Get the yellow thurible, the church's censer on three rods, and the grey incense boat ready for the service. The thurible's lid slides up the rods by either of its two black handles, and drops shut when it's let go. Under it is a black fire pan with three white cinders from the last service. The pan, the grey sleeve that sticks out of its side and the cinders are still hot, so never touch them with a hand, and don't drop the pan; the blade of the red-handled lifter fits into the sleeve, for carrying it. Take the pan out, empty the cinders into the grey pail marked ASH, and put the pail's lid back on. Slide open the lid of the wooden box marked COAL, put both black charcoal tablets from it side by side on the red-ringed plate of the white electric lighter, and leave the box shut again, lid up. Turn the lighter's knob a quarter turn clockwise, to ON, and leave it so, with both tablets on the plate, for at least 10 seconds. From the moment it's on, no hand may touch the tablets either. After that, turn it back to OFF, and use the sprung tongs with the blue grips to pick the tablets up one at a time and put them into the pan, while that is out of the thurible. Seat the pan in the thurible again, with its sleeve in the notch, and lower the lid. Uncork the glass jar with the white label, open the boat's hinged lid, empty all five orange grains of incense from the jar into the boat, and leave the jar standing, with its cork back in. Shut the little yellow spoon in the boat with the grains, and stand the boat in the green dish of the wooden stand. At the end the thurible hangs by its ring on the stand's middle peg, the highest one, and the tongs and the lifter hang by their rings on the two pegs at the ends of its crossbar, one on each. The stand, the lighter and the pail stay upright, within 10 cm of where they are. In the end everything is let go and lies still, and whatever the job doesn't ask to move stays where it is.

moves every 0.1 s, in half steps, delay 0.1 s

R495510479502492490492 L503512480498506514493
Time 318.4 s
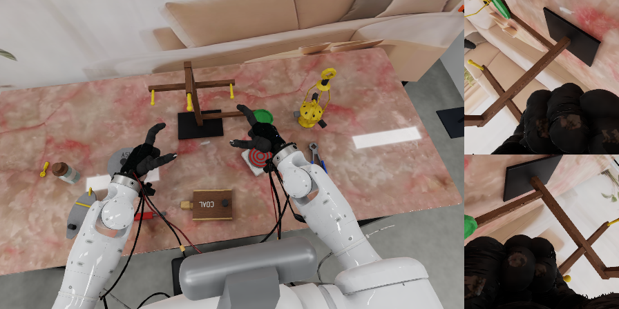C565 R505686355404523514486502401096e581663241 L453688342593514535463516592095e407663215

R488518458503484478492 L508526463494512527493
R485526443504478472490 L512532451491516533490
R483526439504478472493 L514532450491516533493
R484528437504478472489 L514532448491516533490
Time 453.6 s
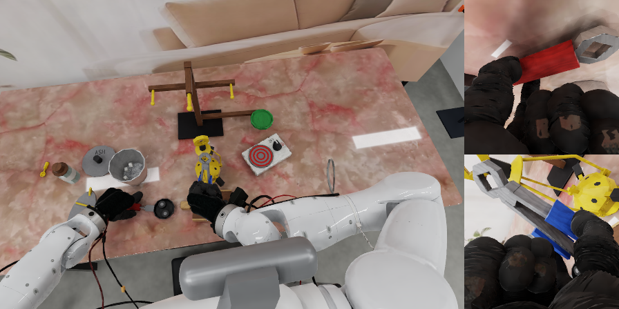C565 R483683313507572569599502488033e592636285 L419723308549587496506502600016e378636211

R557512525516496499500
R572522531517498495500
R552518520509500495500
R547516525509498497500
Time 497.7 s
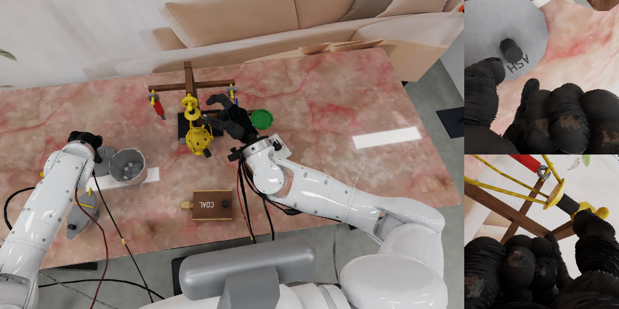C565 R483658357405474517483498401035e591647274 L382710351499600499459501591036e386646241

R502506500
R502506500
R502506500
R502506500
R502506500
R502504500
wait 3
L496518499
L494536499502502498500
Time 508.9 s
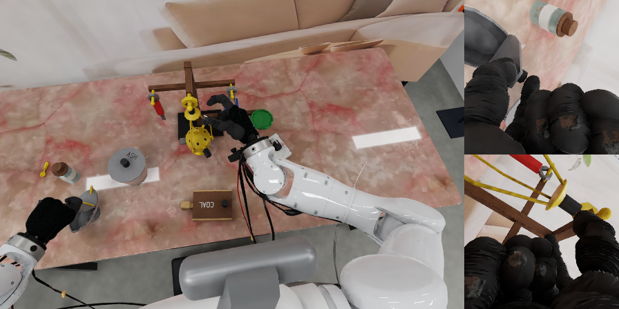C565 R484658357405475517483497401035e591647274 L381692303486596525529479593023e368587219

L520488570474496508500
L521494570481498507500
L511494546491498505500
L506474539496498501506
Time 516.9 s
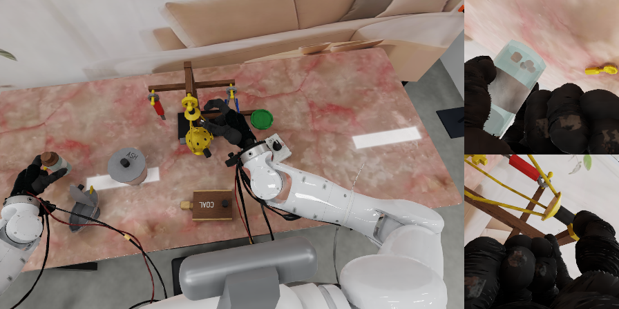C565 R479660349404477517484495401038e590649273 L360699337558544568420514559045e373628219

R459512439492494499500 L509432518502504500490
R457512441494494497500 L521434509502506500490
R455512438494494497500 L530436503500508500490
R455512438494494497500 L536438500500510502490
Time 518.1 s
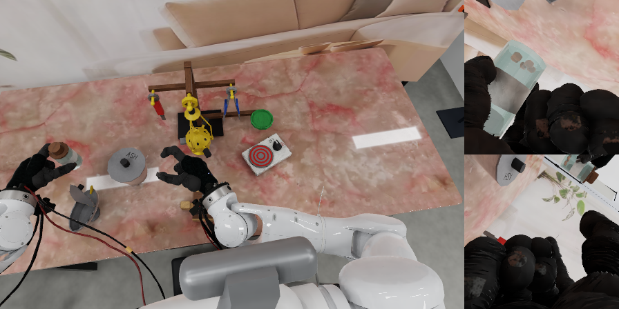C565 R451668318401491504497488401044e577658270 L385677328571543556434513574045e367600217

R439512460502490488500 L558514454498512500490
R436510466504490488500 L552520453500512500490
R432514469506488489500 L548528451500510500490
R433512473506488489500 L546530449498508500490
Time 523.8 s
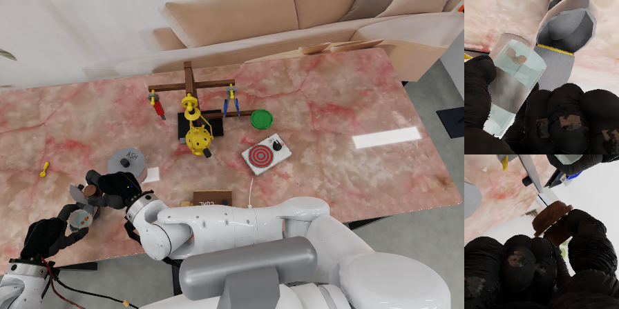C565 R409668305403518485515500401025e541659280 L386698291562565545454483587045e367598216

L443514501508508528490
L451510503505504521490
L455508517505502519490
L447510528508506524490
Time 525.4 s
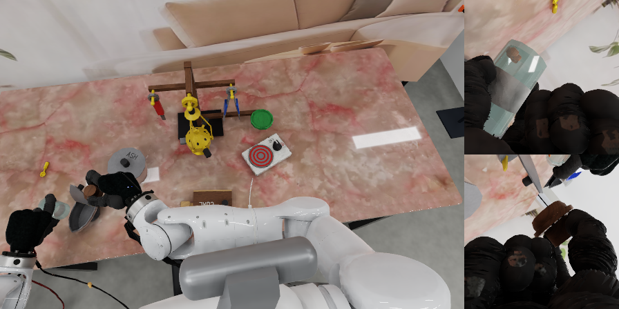C565 R409668305403518485515500401025e541659280 L362700302503577563496437577045e369614212

L511498494512500528490
L511500492510500528490
L509500493508500526490
L509502493507500521490
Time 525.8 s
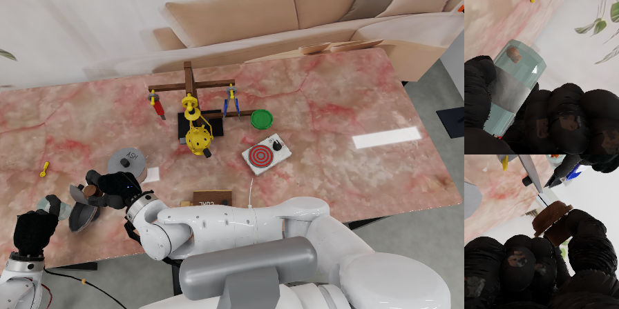C565 R409668305403518485515500401025e541659280 L364698302487570570510431571045e370617211

L507500495507500519490
L507498495507500519490
L509498495509500522490
L509498495509498522490e514526476
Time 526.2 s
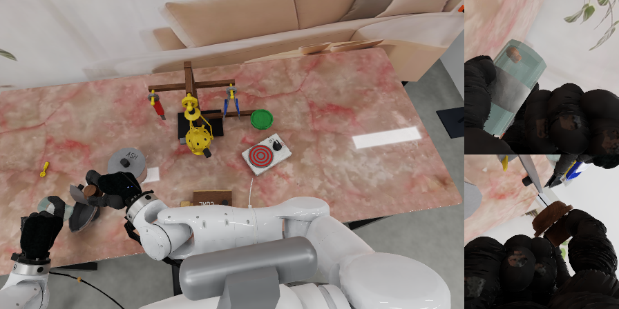C565 R409668305403518485515500401025e541659280 L365697301476562574522429567045e371620209

L509500495507498521490e526538449
L502498490507496519490
L496498487507496519490
L502496490509496522490
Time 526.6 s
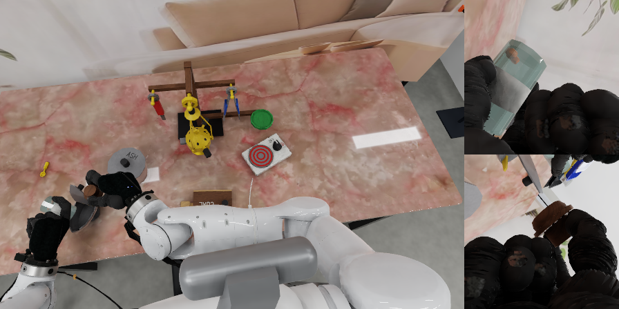C565 R409668305403518485515500401025e541659280 L368696301468553578534430562045e376627202

L501496492509496522490e542544452
L501496492509496520490
L499494492509496520490
L505494493509498520490e546542467
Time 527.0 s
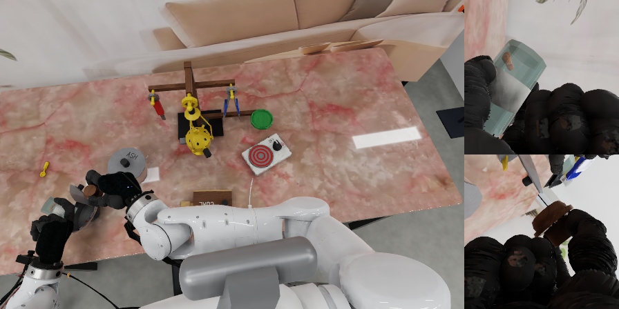C565 R409668305403518485515500401025e541659280 L370695300460542581546432557045e383634195

L499496494506496511490e534528477
L493500495502494502490
hold
hold
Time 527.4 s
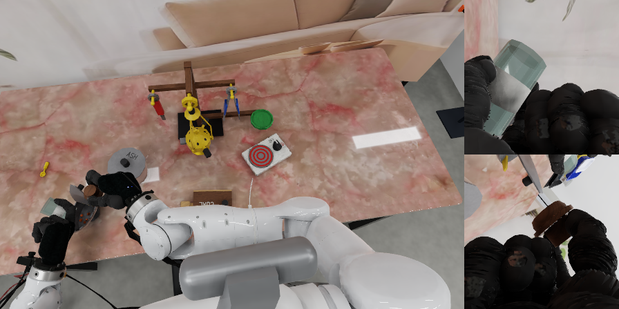C565 R409668305403518485515500401025e541659280 L370694299456538582548433557045e387638192

hold
hold
hold
hold
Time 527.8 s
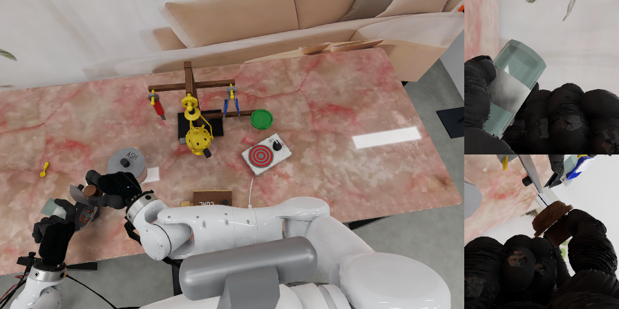C565 R409668305403518485515500401025e541659280 L370695299457540581546433558045e387638191

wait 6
L493504503494500485490
L489508504490500470490
L489506506489502468490e508500487
L489508506487502468490e513502484
L483504505489498466490
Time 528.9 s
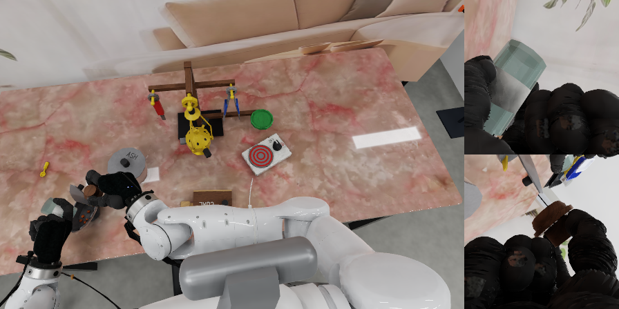C565 R409668305403518485515500401025e541659280 L367697300467554577531429563045e387637190

L487504506487500466490
L491506507487502466490
L491506507487502468490
L493506505487502468490
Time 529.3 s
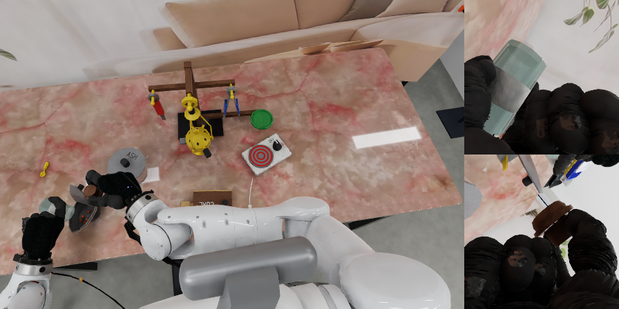C565 R409668305403518485515500401025e541659280 L365699301483568571512430570045e386635190

L493504503487502468490
L493504503487502466490
L493504505487502466490
L493504503489502468490
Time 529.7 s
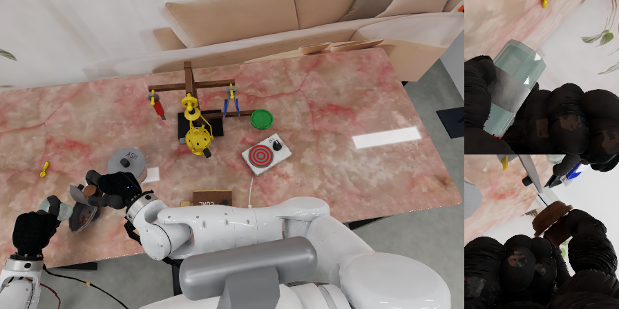C565 R409668305403518485515500401025e541659280 L364700302503577564495436577045e384632190

L494504501487500468490
L494504501487500468490
L498500502487502468490
L496500501487500468490
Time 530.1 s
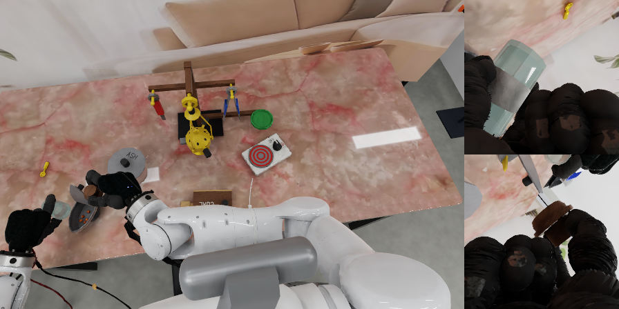C565 R409668305403518485515500401025e541659280 L364701302525579555478449583045e382629191

L496498501487500470490
L517496482490500474490
L537492467493498477490
L557494456492496474490
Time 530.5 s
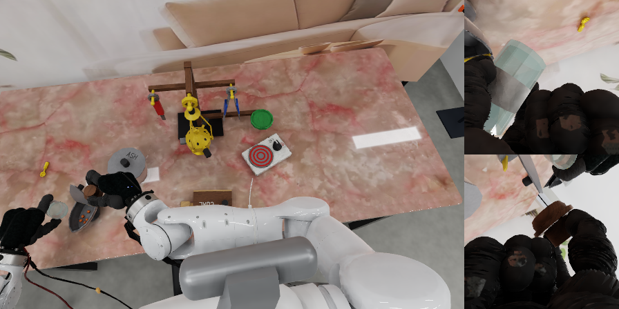C565 R409668305403518485515500401025e541659280 L367701299538577551469458586045e381626190

L562492455490494472490
L550492465493496477490
L553492474494496475490
L562488479491494468490
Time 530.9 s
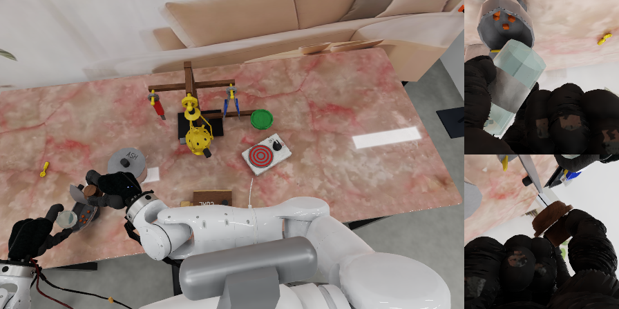C565 R409668305403518485515500401025e541659280 L379699292552571548457473586045e384622182

L571486489489496464490
L569486499489496466490
L567486512491494466490
L567484523491494466490
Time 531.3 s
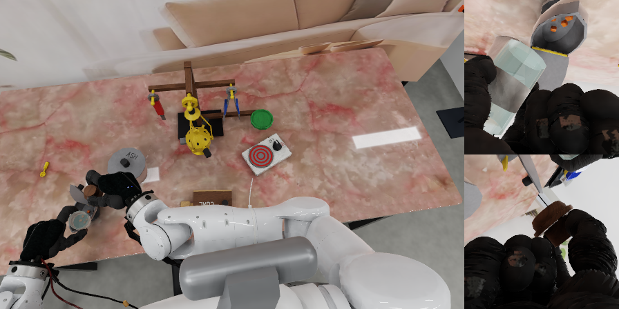C565 R409668305403518485515500401025e541659280 L393697292566560546448492585045e386622180

L558488531493496469490
L545488535496496475490
L533490533497498483490
L528490527498500488490
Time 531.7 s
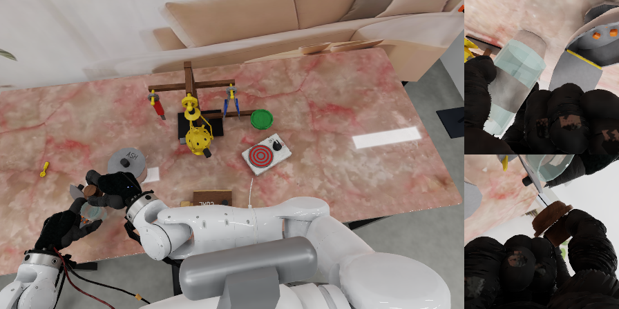C565 R409668305403518485515500401025e541659280 L400696297573551545445504584045e386624181

L521492521498498490490
L517494519498498490490
L516494517499500492490
L512496514499500494490
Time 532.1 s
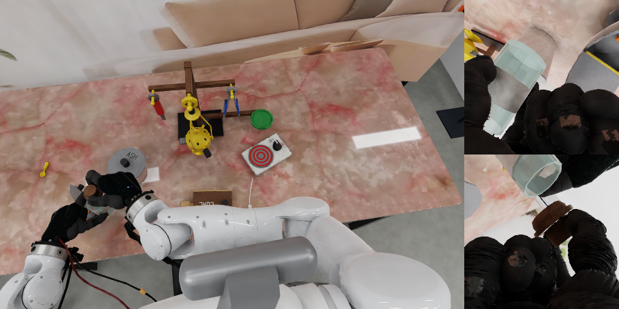C565 R409668305403518485515500401025e541659280 L404695301576546546445510583045e385626183

L512496514499500494490
L512496514499500494490
L512496514499500494490
L509496509e504512503
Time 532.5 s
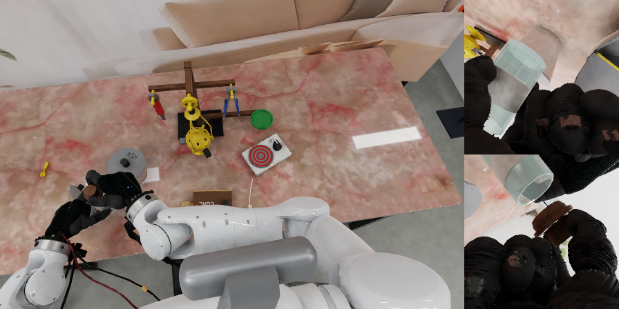C565 R409668305403518485515500401025e541659280 L406694303578544545445513582045e385627184

L505496505e506508499
L501496504
L499496504
hold
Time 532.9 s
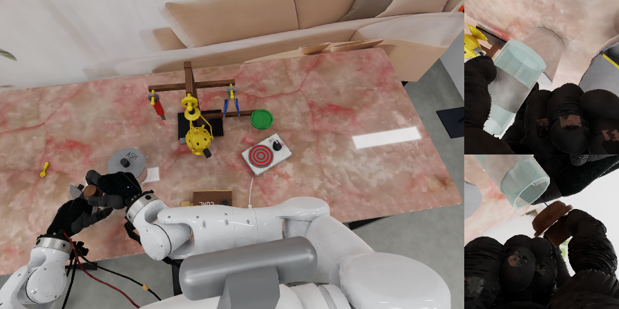C565 R409668305403518485515500401025e542659280 L406694303578544545445513582045e386628184

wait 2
R500508500500486502490
R500518502499474504490
R504526511502474502490
R505524509502476502490
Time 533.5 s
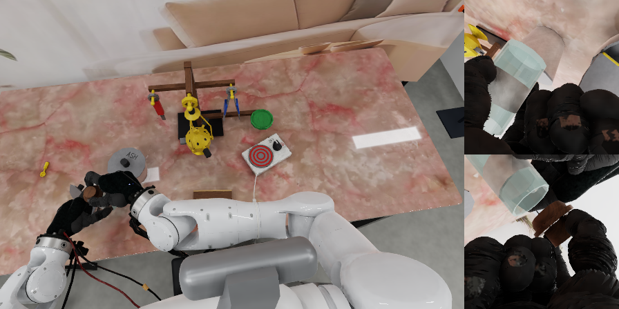C565 R408671304406515471530500405025e544657283 L406694304578544545445513582045e386628184

R503522507500486500490
R501522506
R498518500
R498516498
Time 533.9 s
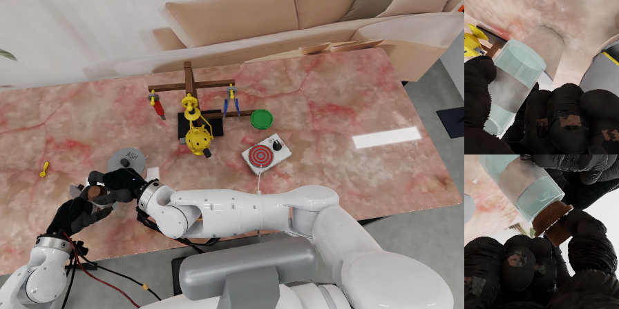C565 R409674305407514465535500406025e545656285 L406694304578544545445513582045e386628185

R498514498
R500516498
R502522498
R502522498
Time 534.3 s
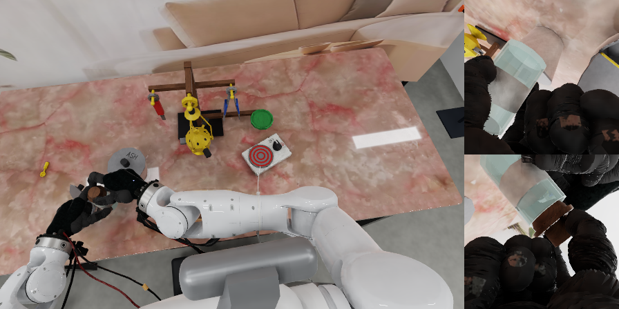C565 R408675305407513465536501407025e545656285 L406694304578544545445513582045e386628185

R502520498
R502510502
R502510502
R502510500
R502510500
R502510502
R502510502
R502510500
R504510501
R506510501
R506510501
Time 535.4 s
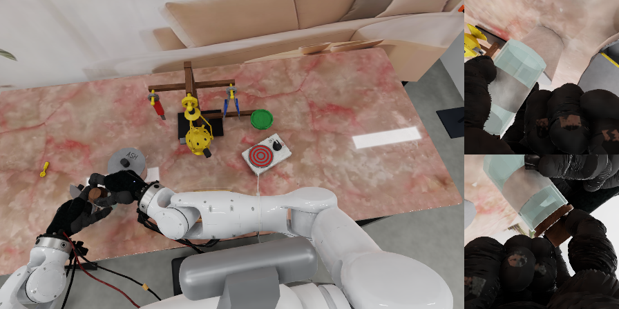C565 R408676305407513465536501407025e545656284 L406694304578544545445513582045e386628185

R504512501
R502512500
R502512500
R502512500
R502512500
R502512500
R502512500
R502512500
R502512500
R504512503
R506512503
R506512503
R506512503
R506512503
R504512503
R504512503
R504512503
R504512503
R504512503
R504512503
R504510503
R504510503500500498529
R504510503500500498529
R504510503500500498521
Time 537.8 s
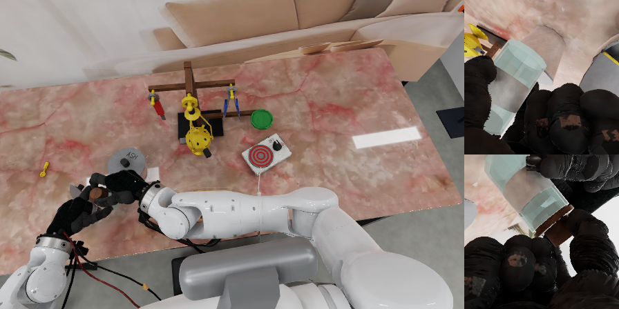C565 R409677306407514465536501407047e546656285 L406694304578543545445513582044e386628185

hold
R518496503
R537492510
R546490517
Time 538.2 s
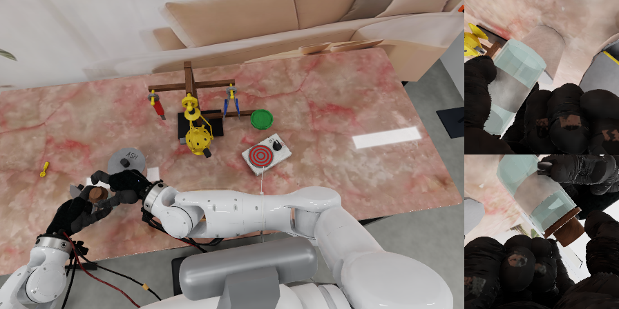C565 R413677306408515464536500407049e549656285 L406694304578543545445513582044e386628184

R544488519
R552488516503498496500 L480502483500498500490
R563490514503494492500 L461502468500496500490
R570490517505494493500 L448504458500494500490
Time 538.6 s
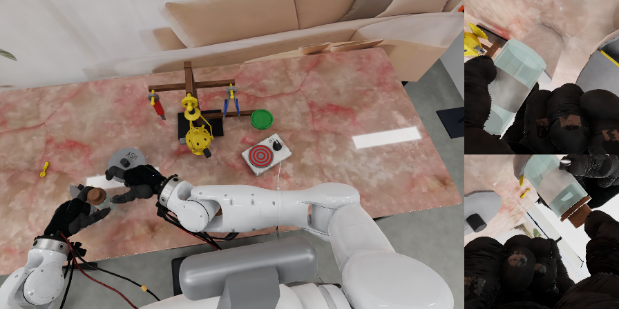C565 R424676309409518463538500407049e560653287 L403694301578543546444513582044e386626183

R572490517507494493500 L446502455500494498490
R573490515507494493500 L445502453500494498490
R545492511505498495500e543486495 L462504470
R545492511505498495500e542486492 L462504474500496500490
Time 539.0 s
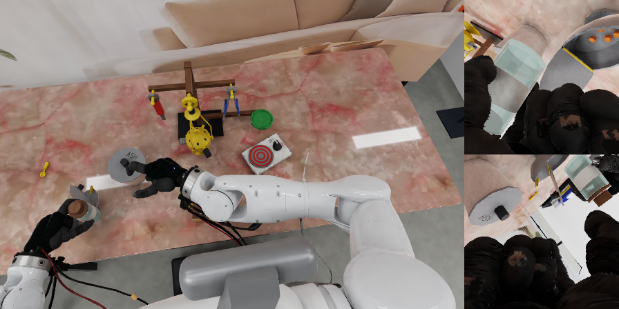C565 R437676312411524461541502409049e573647288 L393694293576543549442513580044e388623178

R559490509503494494500 L452500468500494500490
R573492515505494491500 L439502460500492500490
R547492513505496495500 L462502474
R547490511505496495500 L457502491500494500490
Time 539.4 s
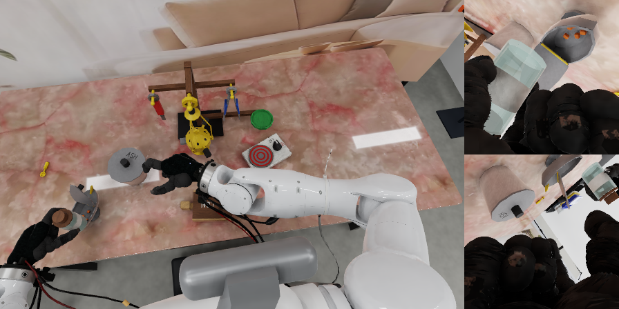C565 R448675314414530458544501410049e583642287 L384694288575542551439512578044e389621177

R559490511505494493500 L445500504500492500490e499512506
R572490517507496491500 L432500508502492500490e496516512
R547492513505498495500 L456496507502494500490
R547492511505496495500 L460502520500494500490
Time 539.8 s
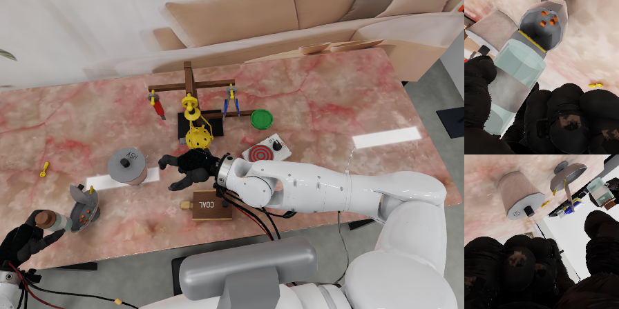C565 R461674316418536456547501412049e593635285 L373694289572541556435512575044e388623179

R559490509505494493500 L456504536502494498490
R572490517507496491500e549466473 L449506543502492500490
R547492513505496495500e530482478 L469504528
R547494511505496495500 L478512535500496500490
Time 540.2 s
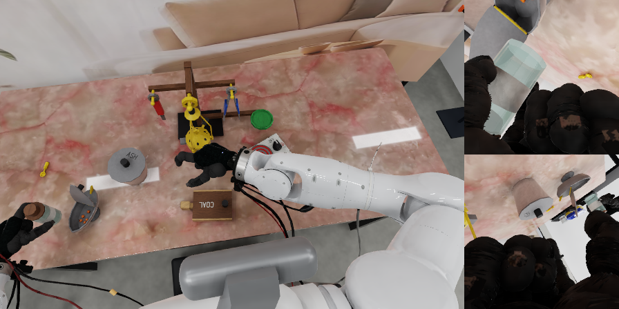C565 R471673318421541455550502413049e599630282 L365694295570540559432512572044e385626184

R559494509505494493500 L478522549500496500490
R572492517505496491500 L477524559502496500490
R547492513505498495500 L486514540
R545492511505496495500 L492516541500496498490
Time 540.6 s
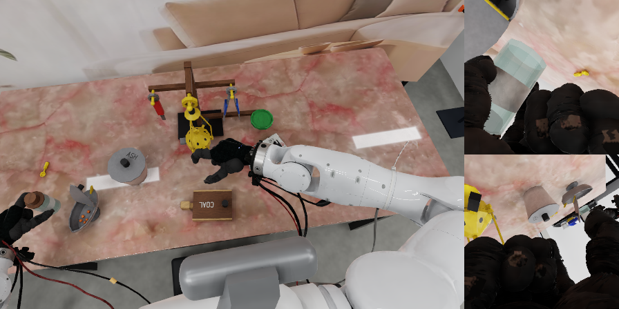C565 R483673321424546454553501415049e606624277 L361699304568540561430511570044e383631192

R557492509505494493500 L494526552
R572492519507496491500 L496530562502498500490
R547494513505496495500 L498520542
R547494513505496495500 L498520542500496498490
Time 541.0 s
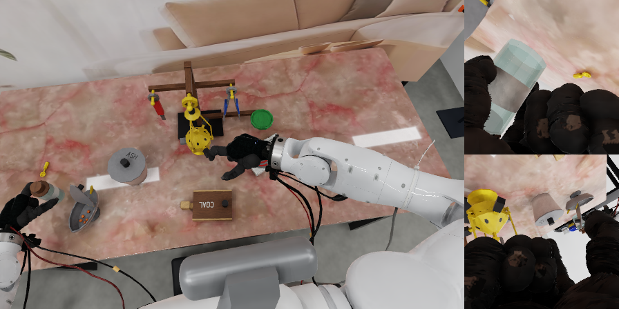C565 R494672322429551452556501417049e610618273 L360703314567540563428511569044e383638200

R561492511505494493500 L496528552
R574494520508496489500 L498530562502498500490
R547494513505498493500 L498518542
R547494513505498495500 L500518540502498498490
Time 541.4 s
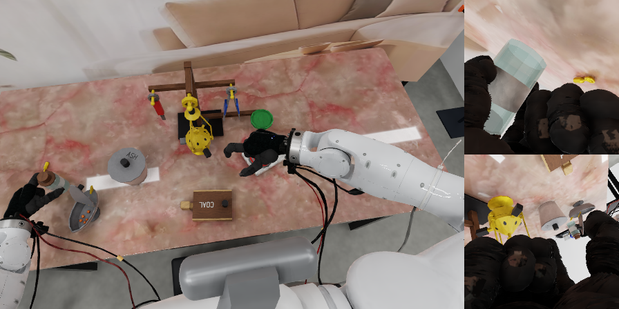C565 R506671324434557451559501420049e614612268 L358709324565540565427511567044e385646210

R559492511505494493500 L497526548
R574494520505496491500 L499528559500496498490
R545494513505498495500 L498514540
R541496512505498495500 L500522524
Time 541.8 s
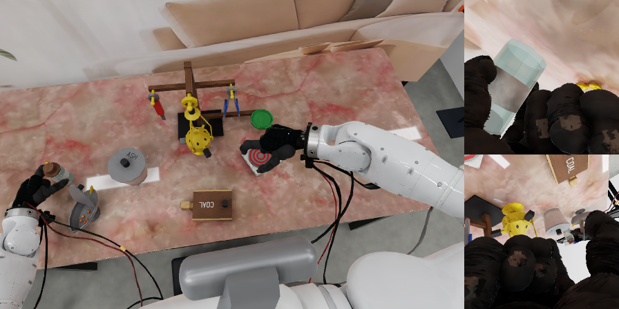C565 R517670327438561451562500421049e616608265 L358714333564539566425512565044e388651219

R549494510505494493500 L500540516
R537494512505498495500 L502540512
R511494506 L501528506
L500514502
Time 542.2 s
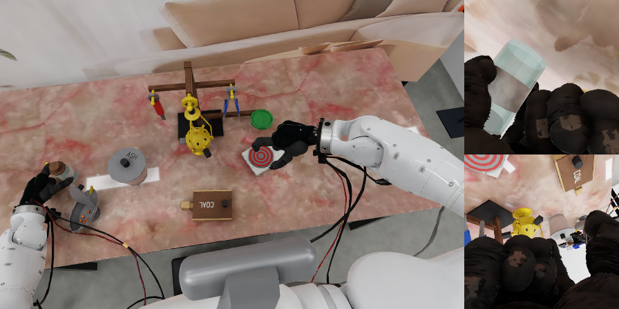C565 R523670328440564452562500422049e617607263 L357720334564539566425512565044e390653224

R496498499 L502506500
R496498499 L504500501502500500530
R496498499 L504500501502500500530
L504500501500502500524
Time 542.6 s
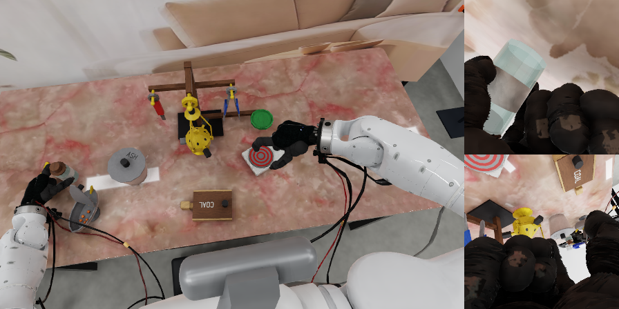C565 R523670328440564452563500422049e617607263 L357720334564539567425511565066e391653226

L504502499
L504502499
hold
L490496486
L480488475
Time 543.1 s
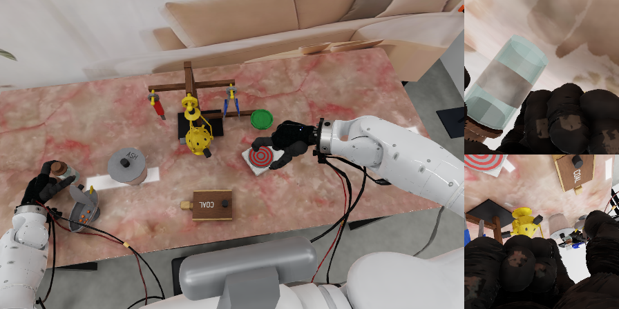C565 R523670328440564452563500422049e617607263 L357720334564539566425512566070e390653225

L474482470
L480482475
L485484479
L489486482
